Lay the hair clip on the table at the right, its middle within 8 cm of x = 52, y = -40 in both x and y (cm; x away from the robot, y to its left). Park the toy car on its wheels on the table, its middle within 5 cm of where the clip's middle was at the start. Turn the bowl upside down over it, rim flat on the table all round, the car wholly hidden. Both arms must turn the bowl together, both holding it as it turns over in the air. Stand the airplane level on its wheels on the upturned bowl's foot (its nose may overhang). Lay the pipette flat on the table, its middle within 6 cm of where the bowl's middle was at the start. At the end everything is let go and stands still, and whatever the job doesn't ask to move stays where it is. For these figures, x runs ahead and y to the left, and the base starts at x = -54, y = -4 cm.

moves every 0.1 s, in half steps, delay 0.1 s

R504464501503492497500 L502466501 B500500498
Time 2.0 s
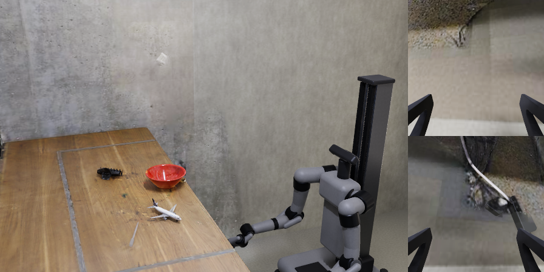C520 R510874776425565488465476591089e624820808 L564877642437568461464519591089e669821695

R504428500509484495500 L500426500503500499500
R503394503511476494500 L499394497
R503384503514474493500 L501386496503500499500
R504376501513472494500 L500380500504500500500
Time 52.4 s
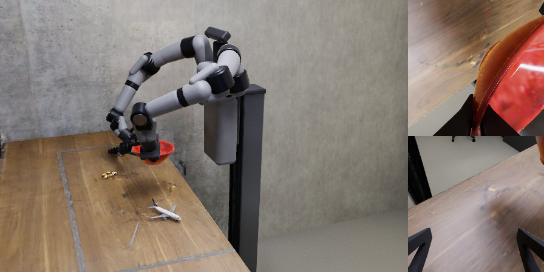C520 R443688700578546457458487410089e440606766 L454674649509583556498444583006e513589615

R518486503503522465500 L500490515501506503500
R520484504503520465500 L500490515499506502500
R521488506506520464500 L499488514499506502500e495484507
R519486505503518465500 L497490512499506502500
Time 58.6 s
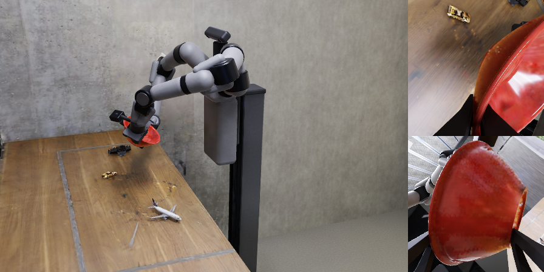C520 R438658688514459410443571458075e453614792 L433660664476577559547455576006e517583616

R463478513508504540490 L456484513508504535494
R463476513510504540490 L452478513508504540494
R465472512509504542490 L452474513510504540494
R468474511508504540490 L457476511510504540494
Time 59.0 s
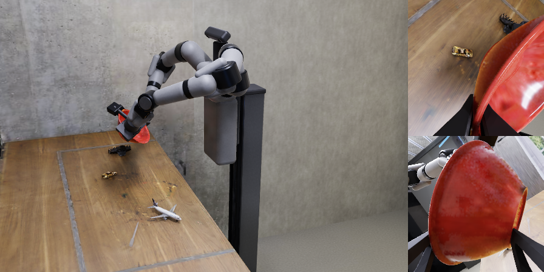C520 R429654691521471407422553465075e453608794 L422655667458563565562467571006e518586615

R470474512508502540490 L460474510508502540494
R473472513510502540490 L461472511508502540494
R474470511510502540490 L463470513510502540494e499536487
R479468511510502540490 L465470512510502540494e496540488
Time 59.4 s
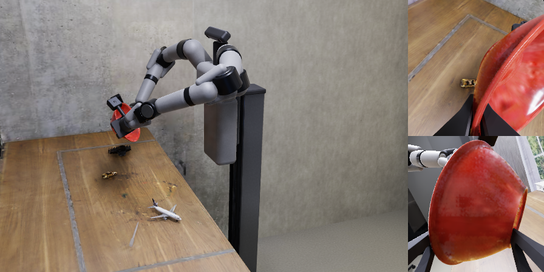C520 R423649693525482405411534470075e454603794 L415651669446547570570480568006e519590613

R480470512510502540490 L470472512511502539494
R482470512510500540490 L471470512511500539494
R482468512512500541490 L471466512511500539494
R487468512512500541490 L475466514512500539494
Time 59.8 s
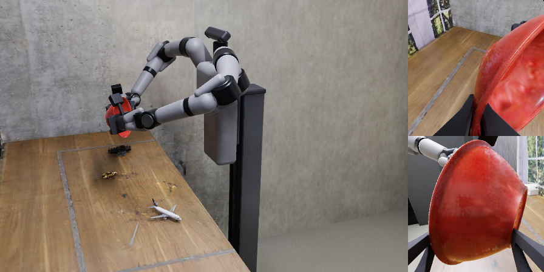C520 R417643696526498403404507474075e457595795 L408643672437522574576497565006e517599611

R489466513512500541490e521472513 L478464513512500541494
R491466512512500539490 L480464513512500539494
R496468509511500539490 L483466515512500539494
R498468510511500539490 L489470513513500537494
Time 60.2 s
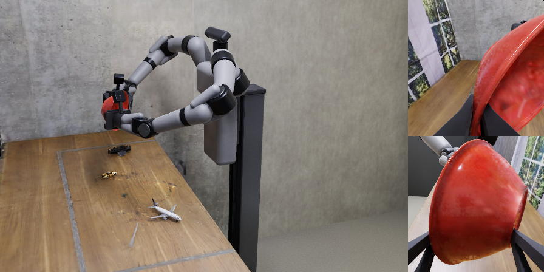C520 R414636698523514404405481475075e460589797 L404636675435497576575514565006e513607611

R500466511511498539490 L490466513513500537494
R503462510512498541490 L493460512512500539494
R505462510512498539490 L495460513512500539494
R507464509512498539490 L497462514512498539494e477560515
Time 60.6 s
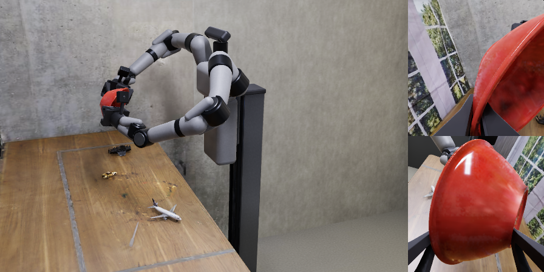C520 R413629701516527405413458473075e466583798 L403628677440474575570529566006e508617613

R509466510512498539490 L499462513513498537494e476562518
R513466510512496539490 L504464512515498538494
R513466510512496539490 L506466513515500538494
R515464510512496539490 L508462514513500537494
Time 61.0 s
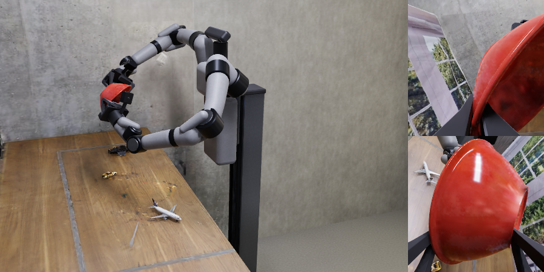C520 R413622703507539408428438468075e473578800 L404621679450452572560541569006e503628617

R519466512513496537490 L509460514513498537494
R521466513512494539490 L514460514513496537494
R521468513512494539490 L516462515512496539494
R523468513511494539490 L518460514512496539494
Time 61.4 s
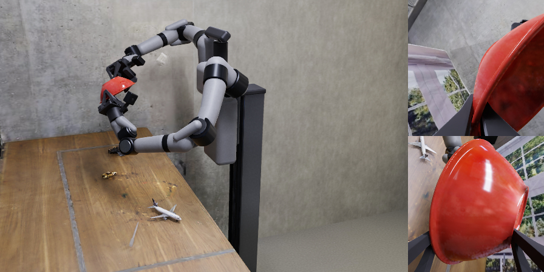C520 R415616706498546411445425462075e480574802 L406614681463436568548549573006e498636622

R526468515511494537490 L519460516513496537494
R526466515511492537490 L524462516513496537494
R526468515512492539490 L524462516512496539494
R528470515512492539490 L526464517512496539494
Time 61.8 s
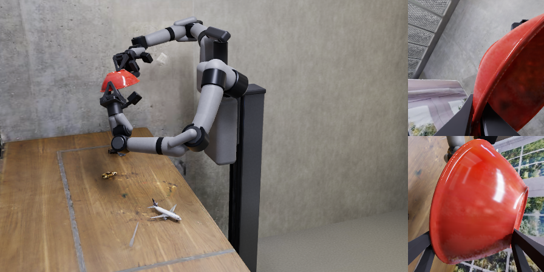C520 R418607709485551415472416454075e491572804 L411605684483422560528555579006e492646632

R530470516511492537490 L528464517513496537494e474546565
R522484511506494522490 L516478513509496521494e486530542
R512500503504496506490 L505492504504500506494
R510506497
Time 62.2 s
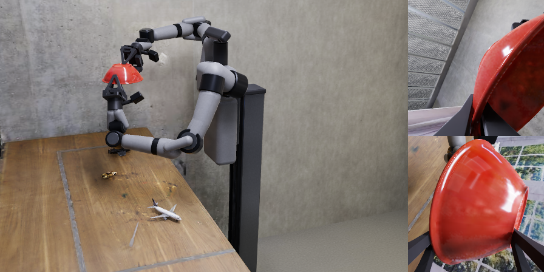C520 R421603712478552418487415449075e498571805 L415601687496417556518555582006e488652640

R508506497
R508506497
R508508497
R509506495
R508504497
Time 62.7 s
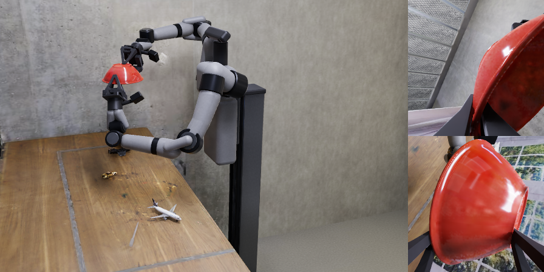C520 R421603712478552418488415449075e498571806 L415601687496417556518554582006e488652640

R507504498
R505504498
R505502498
R505502498
R505502498
R505502498
R505502498
R505502498
R505502498
R505502498
R505502498
R504502500
R505502498 L497498501500498500524
R505502498 L497498501500498500524
L502496501500500500518
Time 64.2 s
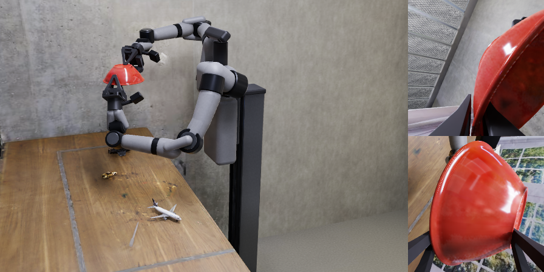C520 R425605710482554418489416447075e498571805 L414601687494418556518555582027e488652640

R479488509497506503490 L505496498
R481490510497506501490 L504498500
R489492506 L504498500
R495494502
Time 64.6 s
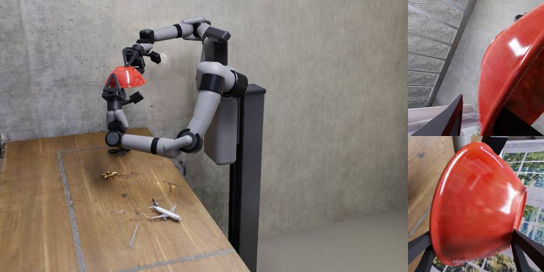C520 R424605711481554418488416447075e497571805 L414601688495418556518555582028e488651639

R496494500 L503510493493498497500
R498494499 L501520487485494494500
R498496499 L499532480476492491500
R498496499 L501534481471490491500
